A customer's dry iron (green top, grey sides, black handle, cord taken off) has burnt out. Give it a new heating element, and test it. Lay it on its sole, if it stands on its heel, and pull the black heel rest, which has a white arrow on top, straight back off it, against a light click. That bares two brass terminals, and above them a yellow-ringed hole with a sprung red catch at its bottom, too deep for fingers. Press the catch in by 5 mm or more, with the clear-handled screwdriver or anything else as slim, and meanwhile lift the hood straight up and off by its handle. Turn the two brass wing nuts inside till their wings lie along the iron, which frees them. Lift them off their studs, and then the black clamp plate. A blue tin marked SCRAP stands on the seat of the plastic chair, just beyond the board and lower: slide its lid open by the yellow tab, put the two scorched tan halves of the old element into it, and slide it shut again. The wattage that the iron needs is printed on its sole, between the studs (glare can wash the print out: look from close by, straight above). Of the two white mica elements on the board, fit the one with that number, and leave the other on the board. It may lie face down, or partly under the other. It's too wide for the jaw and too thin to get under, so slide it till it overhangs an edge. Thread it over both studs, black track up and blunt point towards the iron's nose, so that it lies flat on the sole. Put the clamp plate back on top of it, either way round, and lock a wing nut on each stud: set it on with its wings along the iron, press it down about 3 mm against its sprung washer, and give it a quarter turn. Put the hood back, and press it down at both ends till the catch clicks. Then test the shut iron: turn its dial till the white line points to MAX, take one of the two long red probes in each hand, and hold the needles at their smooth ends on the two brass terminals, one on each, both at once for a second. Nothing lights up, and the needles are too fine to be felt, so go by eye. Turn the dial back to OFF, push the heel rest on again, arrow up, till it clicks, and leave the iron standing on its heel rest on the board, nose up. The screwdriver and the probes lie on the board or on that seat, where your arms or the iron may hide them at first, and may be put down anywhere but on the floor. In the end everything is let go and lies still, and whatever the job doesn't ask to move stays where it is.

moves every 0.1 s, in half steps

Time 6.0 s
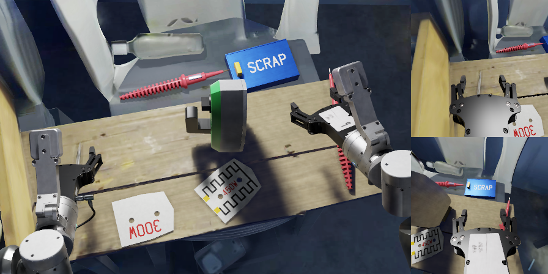C571 R549734353467558574592503539070e604726239 L444736328492560579600500510070e449725203

L506498502499512508472
L514494503500522517472
L514492503500528522482
L518494504500530523500
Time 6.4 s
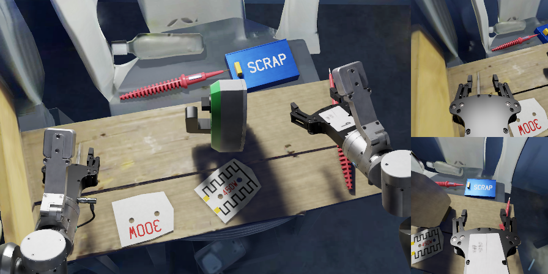C571 R549734353467558574592503539070e604726239 L447735328499560580599510494043e439720202

L515492506501532526500e410446500
L518492504502532524500e413442504
L516494504502532524500
L516494504502532524500
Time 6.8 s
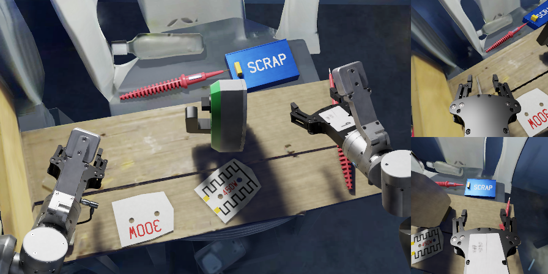C571 R549734353467558574592503539070e604726239 L451733329507559580592526472043e423710203

L514494503503530525500
L516492504503530525500
L518494504503530525500
L515492506506530524500
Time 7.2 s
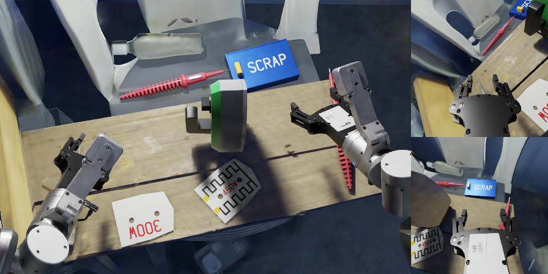C571 R549734353467558574592503539070e604726239 L455732330515558580578542454043e414701205

L515494506506532524500
L513494505506532524500
L513494505506530524500
L513494505506530524500
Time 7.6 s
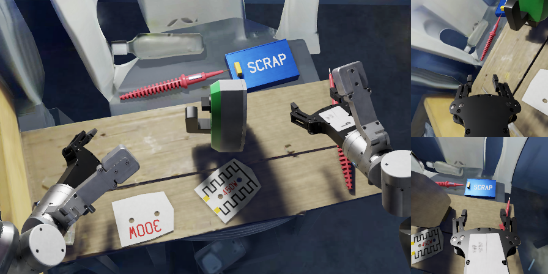C571 R549734353467558574592503539070e604726239 L458731331524558578558556441043e409693208

L515494506507530522500
L512492507509530522500
L515494506509530522500
L515494506509530522500
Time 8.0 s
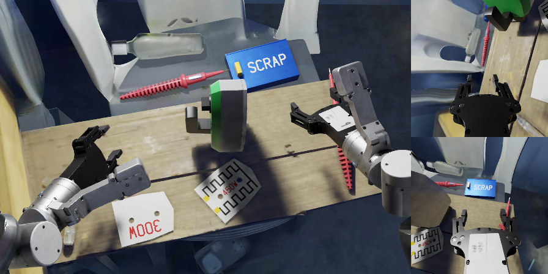C571 R549734353467558574592503539070e604726239 L462730332532558575534567434043e407690211

L515494506509530521500
L512494507509528521500
L511496506509528521500
L512494507512530519500
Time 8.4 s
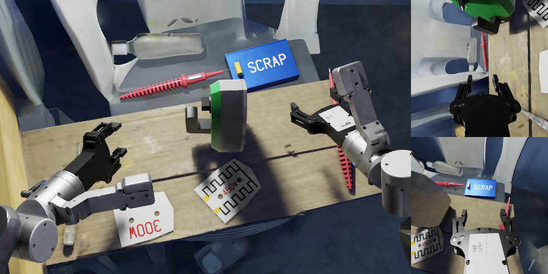C571 R549734353467558574592503539070e604726239 L466729333540558571509575434043e406688214

L512494507512530519500
L512496507511530521500
L514494509512530519500
L514494508513530518500
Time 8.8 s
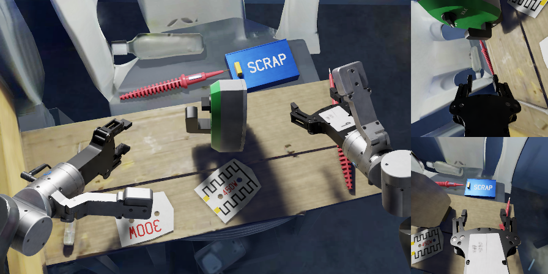C571 R549734353467558574592503539070e604726239 L469728334547558566483580442043e406688217

L514494509513530518500
L514496508512528519500
L512494509514528518500
L514494508514530518500
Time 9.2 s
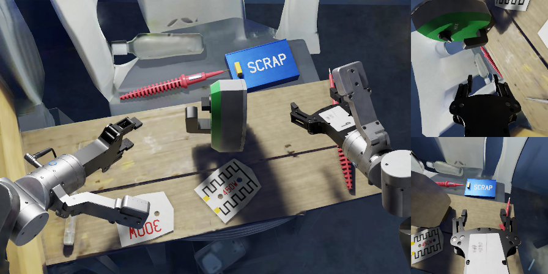C571 R549734353467558574592503539070e604726239 L471727335553559561461581456043e406688221

L512496509514530518500
L514494509515530516500
L512496509515530516500
L514496509515530516500
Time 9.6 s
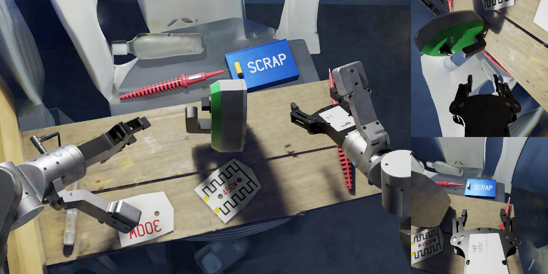C571 R549734353467558574592503539070e604726239 L474727336558560555443578476043e407688226

L514494509516530515500
L514494509516530515500
L511496511516530515500
L511496511516530515500
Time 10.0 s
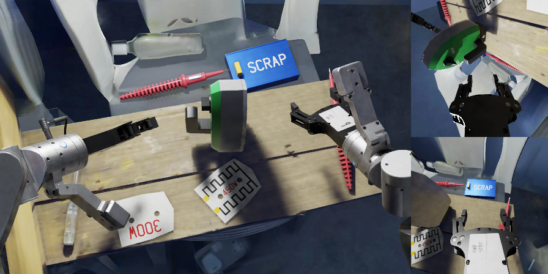C571 R549734353467558574592503539070e604726239 L477727337563561548431572499043e409689231

L511496511516530515500
L514496509517530513500
L514496509517530513500
L512496509517530513500e503478533
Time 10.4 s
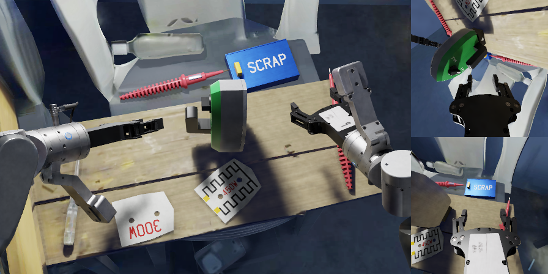C571 R549734353467558574592503539070e604726239 L479726338567562540427564524043e410689237

L512496509517532513500e498468533
L507498509516532515500
L509498510517530513500
L512496509517530511500
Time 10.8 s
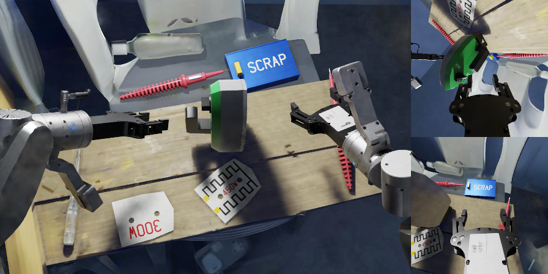C571 R549734353467558574592503539070e604726239 L481726340570564532430553548043e411684244

L510498508519532512500e501460532
L509498510519532512500e502458535
L505500510519532512500
L509498510517530511500
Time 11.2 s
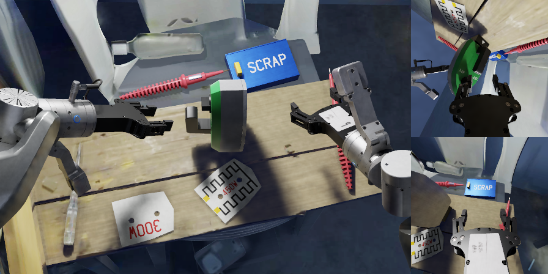C571 R549734353467558574592503539070e604726239 L483726341572565524440540569043e412677250

L509500510517530511500
L509498510520532510500
L507500509520532510500
L507500509518532509500
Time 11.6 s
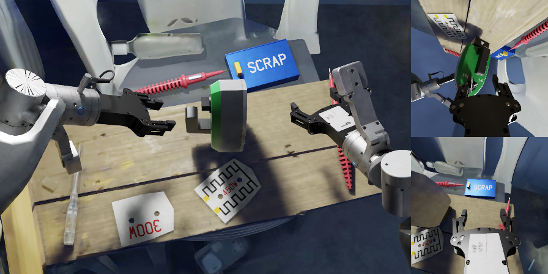C571 R549734353467558574592503539070e604726239 L485727342572567517456526586043e415674256

L509498510519532507500
L508498512519532507500
L507500509519532507500e520466533
L509500510519532507500e521460534
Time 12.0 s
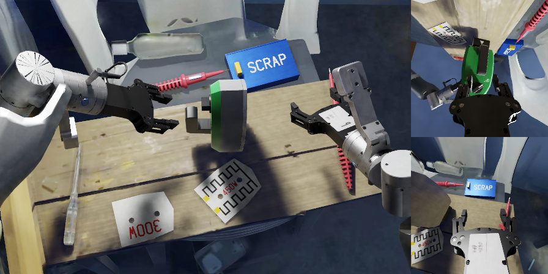C571 R549734353467558574592503539070e604726239 L487727344573568509477512597043e419670262

L503502510518532509500
L505502510519532507500
L510506508511518504500
L511508504504506501500e510476512
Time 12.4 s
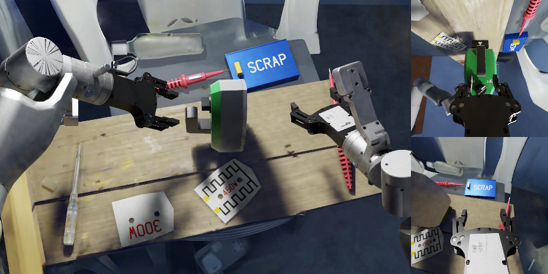C571 R549734353467558574592503539070e604726239 L489727345572570503494502600043e423667267

L511510500e507472511
L504512501503502503500
L508510501
L511510500
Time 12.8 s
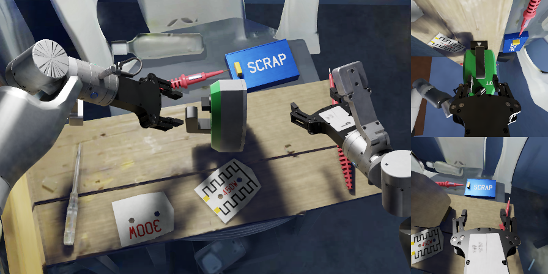C571 R549734353467558574592503539070e604726239 L490729346571570504494500600043e424664268

L509508499e508490507
L503506497e506488507
hold
hold
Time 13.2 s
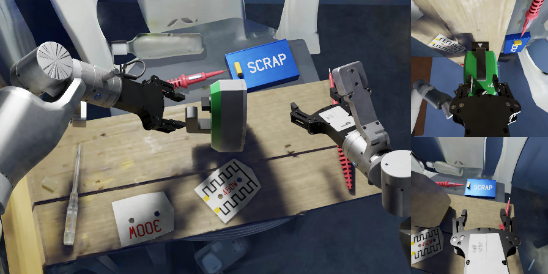C571 R549734353467558574592503539070e604726239 L491730345571570503495500600043e424663269

hold
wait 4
L513508500500502500500
L522516500
L527522497499504502500
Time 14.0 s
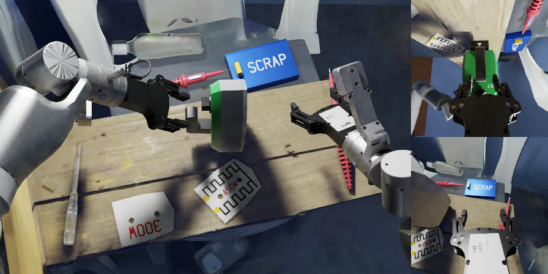C571 R549734353467558574592503539070e604726239 L494731345571570503496500600043e425663270

L521520495
L514514497
L508512497
L510514497
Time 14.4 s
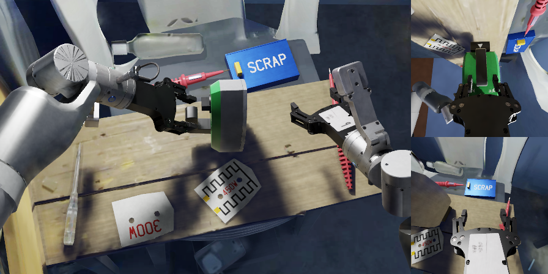C571 R549734353467558574592503539070e604726239 L496733345571571503497500600043e427664271

L511516498e508496507
L511516498e508496507
L508514501
L506506500
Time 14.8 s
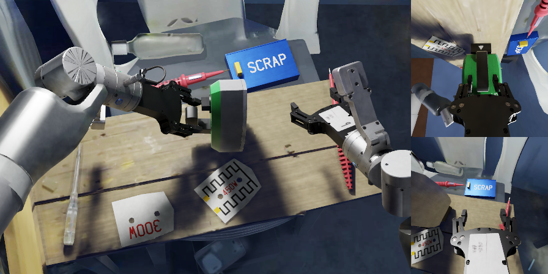C571 R549734353467558574592503539070e604726239 L498736345571571502497500600043e428664272

L503504499
L501504498
L501504498
L501504498
L501504498
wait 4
L500500500500500500460
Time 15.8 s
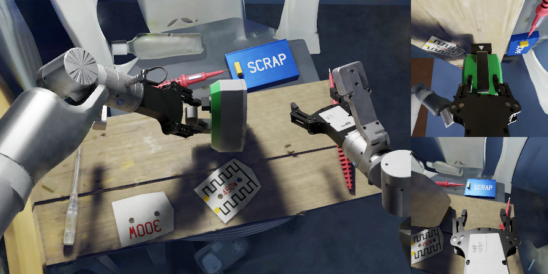C571 R549734353467558574592503539070e604726239 L499736345571571502497500600037e428664272

L500500500500500500460
L500500500500500500470
L500500500500500500480
L500500500500500500480
L500500500500500500480
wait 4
L510492495500492511490
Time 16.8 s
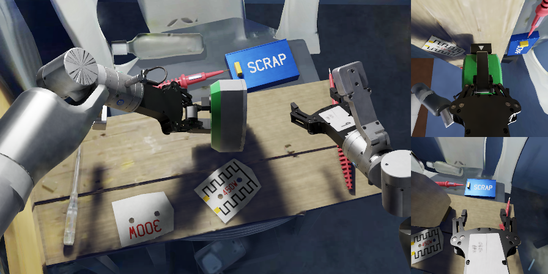C571 R549734353467558574592503539070e604726239 L499736345570572503495500600022e428663272

L520484493499486521490
L516484485499478521490
L509488482499470515490
Re519492507 L501490479498466510490
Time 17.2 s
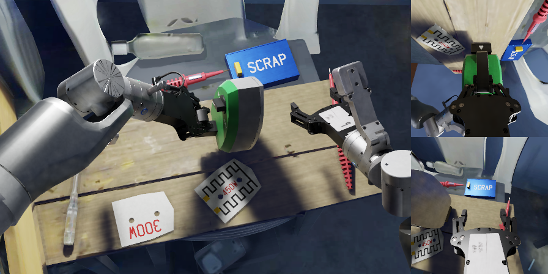C571 R549734353466558574592503539070e604726239 L503734342559579514477500597022e424658269

Re522490508 L500492478499466508490
L499492480498466506490
L501492481498464506490
L502494484498464506490
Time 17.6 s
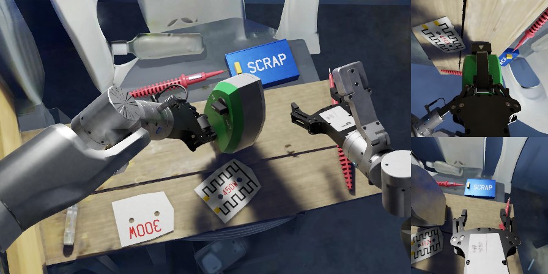C571 R550734353467558574592503539070e607725240 L503733339549583527452500588022e419660264

L504494482497466503490
Re526488510 L502494488497466503490
Re530486511 L502494490497466503490
L504494491497466503490
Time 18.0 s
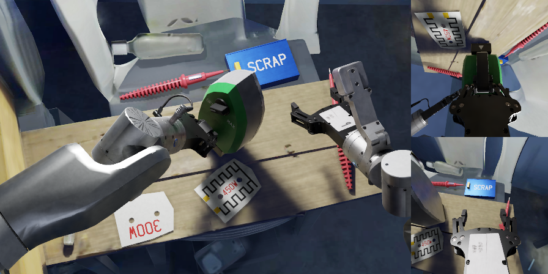C571 R550734353467558574592503539070e610723241 L503732337538585536431500572022e418665263

L504496491497464501490
L506496489497466501490e508504507
Re524488509 L505496491497466503490e512494513
Re528486511 L502494494496466505490
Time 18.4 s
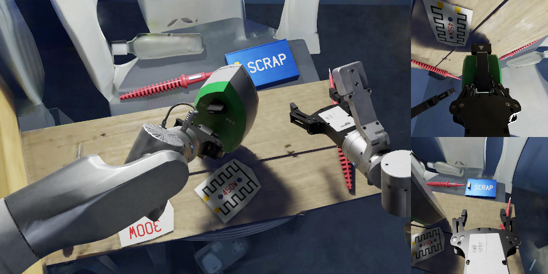C571 R549734353466558574592503539070e611723242 L503732335526587543414501551022e420667265

L505494498497466503490
L506494500497466503490
L506494500495466502490
Re525486512 L506494502496466500490
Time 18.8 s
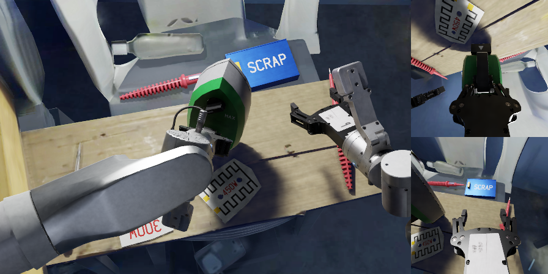C571 R549734353466558574592503539070e613722242 L504732335513589544404500527022e425667269

Re529482513 L505494504496464500490
L505494504495464502490e534466530
L507494505496466500490e537454531
L501494509493466502490
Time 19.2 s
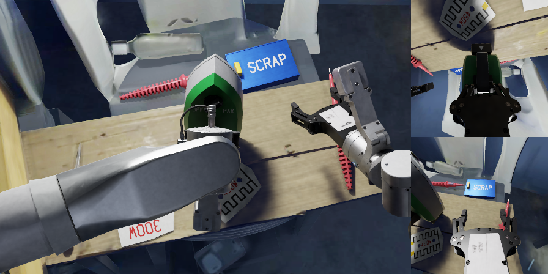C571 R549734353467558574592503539070e616720244 L505731335502591542400501502022e432663275

Re524484511 L498494510491466501490
Re527482512 L500492513490466498490e538468523
L501492513490466498490e538454523
L498492516489466500490
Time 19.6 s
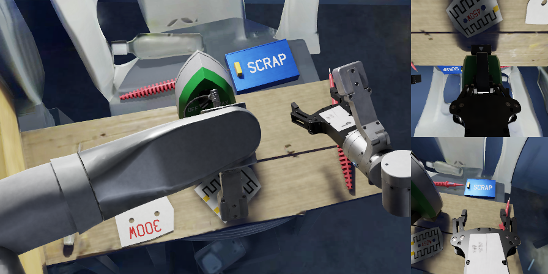C571 R550734353467558574592503539070e618718245 L505730337493594534403501476022e439657279

L498492516489466500490
L497490518488466498490e539454515
Re524484511 L496490518489466496490
Re523482513 L492488521489466494490
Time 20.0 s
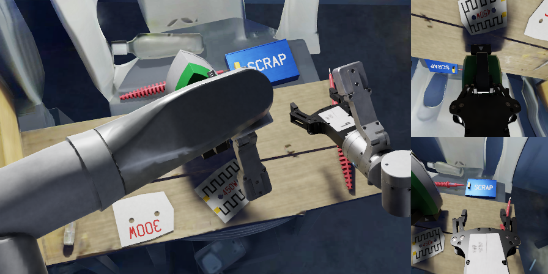C571 R549734353466558574592503539070e620717246 L505730339489597522412501453022e447651282

L492488521488466491490e528470506
L492486522488466491490e528468506
L489484524489468494490
L489484524489468489490
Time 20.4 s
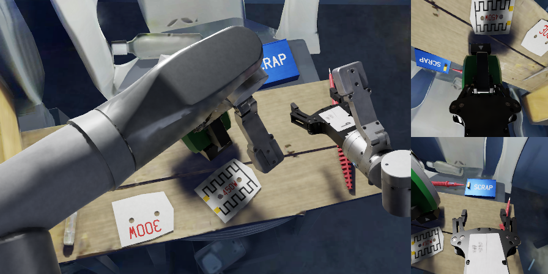C571 R549734353466559574592503539070e622716247 L504729341492599508425500434022e451648283

Re517486511 L491484524490468488490
R496500500499488497500e536468522 L488484525490468486490e513484500
R492500503498474493500 L488484525490470486490
R493500506498468493500 L484486526491470484490
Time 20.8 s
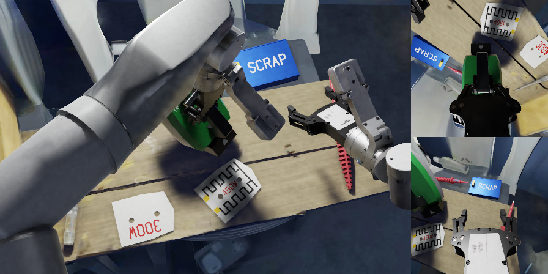C571 R547734352458560568586502551070e628710251 L503727345502600499441500419022e453647283

R495500507498466493500 L487488523490468481490
R498500506499466491500 L487492517490468481490
R497498507499466491500 L483492517492470482490
R495498507498466493500 L485496511491470478490
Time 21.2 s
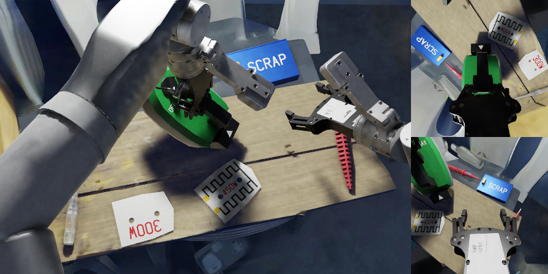C571 R545735352445563554570499571070e635699259 L500727347517598493459500409022e451648283

R497498507498466493500 L488496510492470476490e471498491
R499498508498466493500 L488496508494470476490e468494488
R498498510500466494500 L479496509497472480490
R496496509500468494500 L482496508496472477490
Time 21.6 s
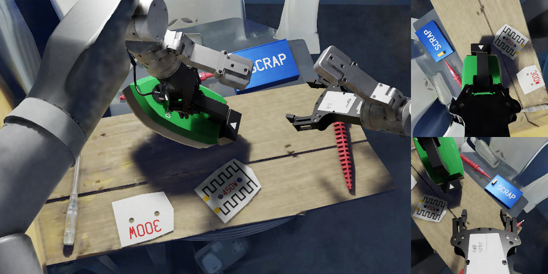C571 R544735353436567538549498587070e637692267 L498727348534594493479501402022e444650281

R495496507498468493500 L490500503495472474490
R495494509498466493500 L494504500499474474490
R494496511500466494500 L491504495500474472490
R492494510500466496500 L491506490501474470490e437512463
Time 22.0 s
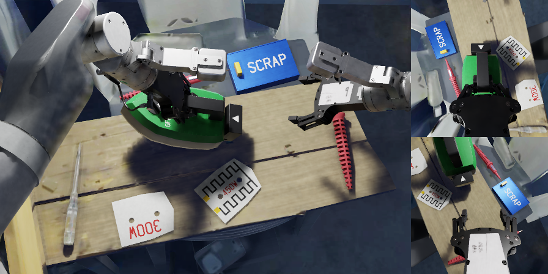C571 R543735353432571519525497597070e633688276 L497730347552585500499501400022e433655275

R491496507498466495500 L493508489502472471490e438514460
R490494509500466496500 L490510488503474475490
R489494507500466496500 L490510488502474473490
R491494507500474496500 L497508492501482479490
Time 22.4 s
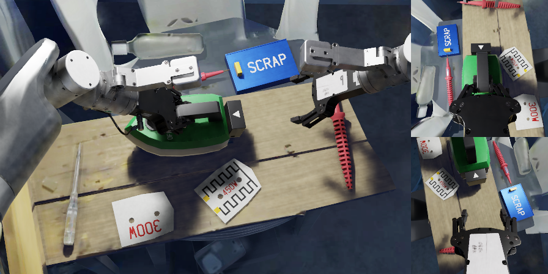C571 R541735353433574501500498600070e628687284 L494734345564576512517501402022e423659268

R493494508499482497500 L499508497500492487490
R493496506500486500500 L504502501503496493490
R494498504500486500500e489476524 L503500503503494493490
R495498502500486500500e492472522 L501500503503494493490
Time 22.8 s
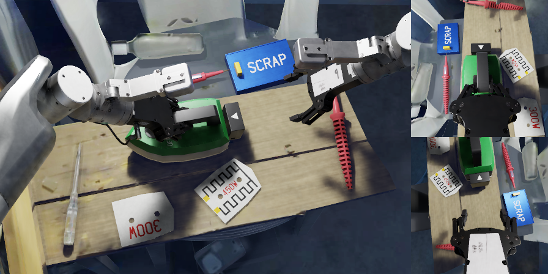C571 R540735354434575493489499599070e623685290 L494737344567573515522500402022e420662265

R496498505500482496500 L503494503502498494490
R492498505500476496500 L504488506
R490496505501484498500 L505486508
R496496505e496486509 L505486508
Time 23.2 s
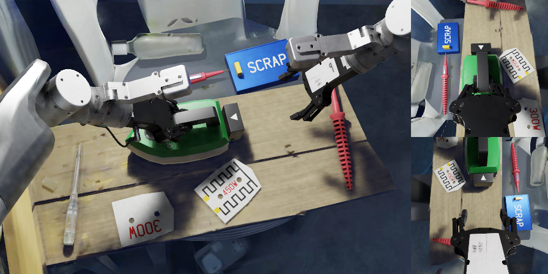C571 R538735354438577485477500597070e619682295 L494738344568572515522499402022e420663265

Re504488501 L506486507
R503498503 L504486506
R503498503 L503490503
L501492503
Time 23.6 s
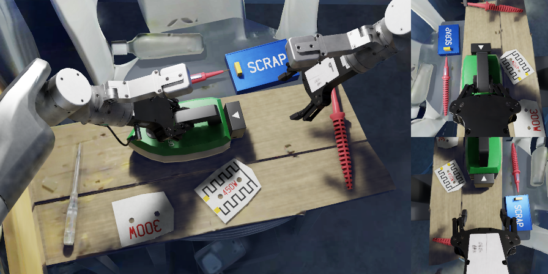C571 R539735354438577485477500597070e619681295 L494737344568571515522500402022e420663265

L501494503
L499496502
hold
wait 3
L500508500499500497490
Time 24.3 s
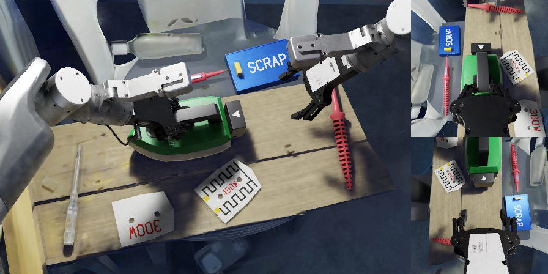C571 R539735354438577485477500597070e619681295 L494736344569571516522500402022e420663265

L499516502
L497518501
L499518497499500497490
L499520497
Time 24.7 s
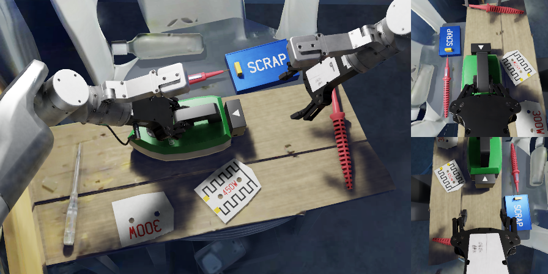C571 R539735354438577485477500597070e619681295 L494738345570569516522500402022e420664265

L499522497497500497490
L501520496
L501522496
L501516496
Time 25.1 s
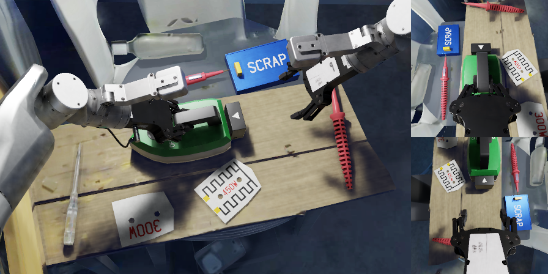C571 R539735354438577485477500597070e619681295 L494740345571568515522499402022e421666265

L499510497
L499508497
L499508497
L499508497
L500508496
L500508496
L499506497
L499506497
L499506497
L501504498
L501504498
L499504497
L499504497
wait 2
R480516497
R461530496
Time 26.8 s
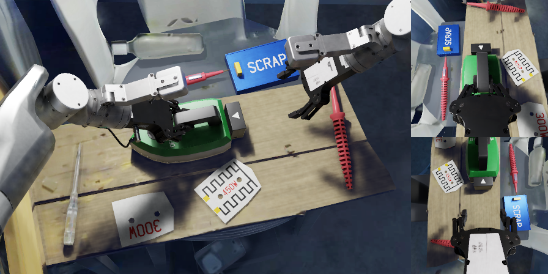C571 R537736355437577486477499597070e618681295 L494741345571568515522499402022e421666266

R449540489
R452540491
R460534492e480496514
R469526492e486490514
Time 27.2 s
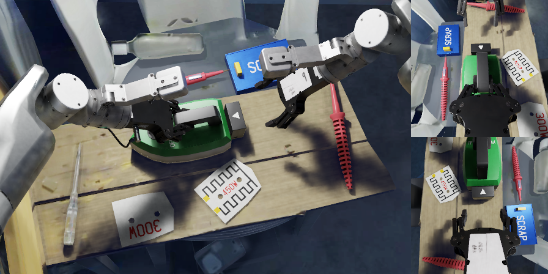C571 R528743353437577486477500597070e614683297 L494741345571568515522499402022e421666266

R480518497
R482514497
R484514496
R487516495
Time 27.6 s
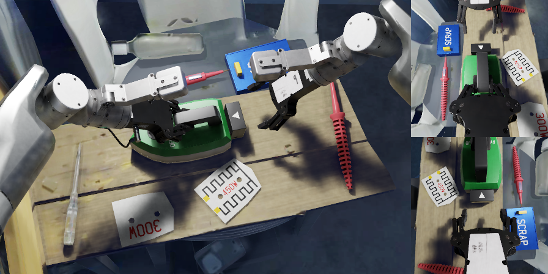C571 R525746353438577486477499597070e612683298 L494741345571568515522499402022e421666266

R488516493
R488514493e495490507
R488514493e495488509
R494510498
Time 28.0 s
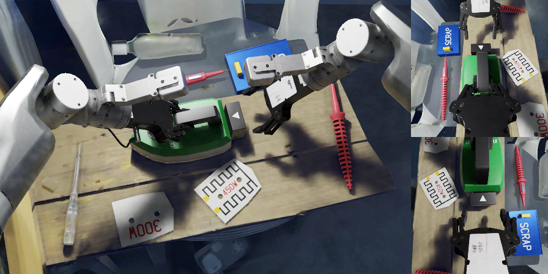C571 R523748352438577486477500597070e611682299 L494741345571568515522499402022e421666266

R496506499
R494502498
R496500499
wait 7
R489514496
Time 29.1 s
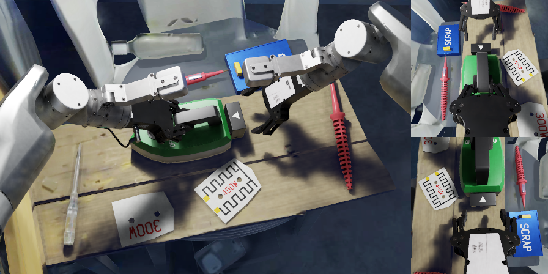C571 R522749352438577486477499597070e610683300 L494741345571568515522499402022e421666266

R477526493499500502500
R482522491
R486520492
R484520496
